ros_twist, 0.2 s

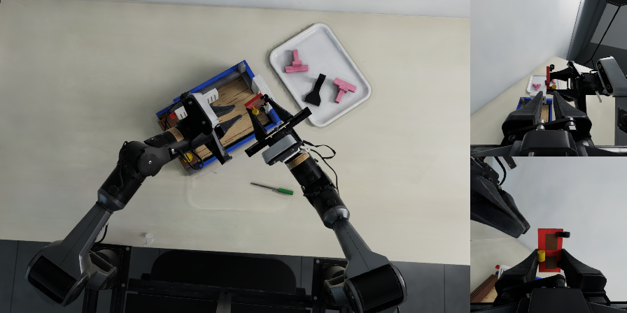R 385 -61 301, 76 63 12, 59 -76 28, 42. L 353 -3 336, 54 -72 -44, -80 -60 1, 21. Camera 127 -26 1315, 14 1 -99, 7 -100 0

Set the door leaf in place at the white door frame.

right_twist: {linear: {x: 0.000, y: 0.000, z: 0.000}, angular: {x: 0.00, y: 0.00, z: 0.00}}
right_gripper: {position: 0.000}
left_twist: {linear: {x: 0.040, y: -0.051, z: -0.028}, angular: {x: 0.08, y: 0.02, z: 0.00}}
left_gripper: {position: 0.021}
